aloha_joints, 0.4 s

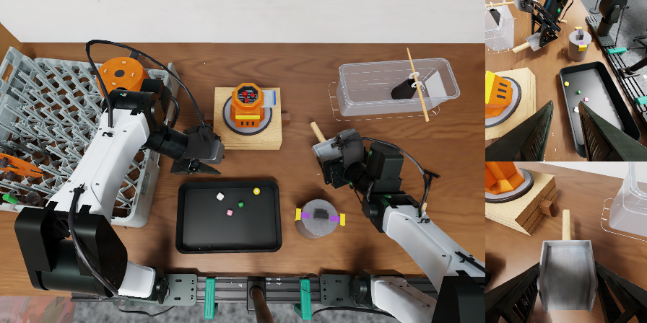R joints 3 77 26 8 -17 -14, 333 -196 75, 69 30 -65, 39 -92 -1, 70. L joints -6 98 77 -77 49 100, 271 96 179, -16 -74 -66, -98 21 0, 34. Camera 64 35 789, 33 1 -94, 1 -100 0
[-0.113, 1.707, 1.352, -1.340, 0.853, 1.746, 0.38, 0.048, 1.346, 0.453, 0.142, -0.292, -0.246, 0.78]

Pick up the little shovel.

[-0.113, 1.707, 1.352, -1.340, 0.853, 1.745, 0.38, 0.145, 1.333, 0.592, -0.037, -0.522, -0.467, 0.33]
